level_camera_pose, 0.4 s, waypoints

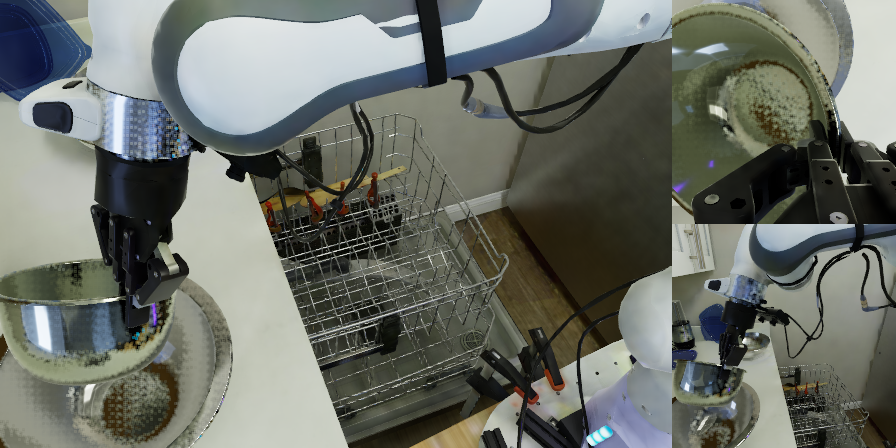R -191 486 283, -22 89 -39, 68 -15 -72, 12. Camera 759, 0 79 62, 100 0 0
R452622321478589461568485428012

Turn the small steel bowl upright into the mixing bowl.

R450627316482598504581517444000
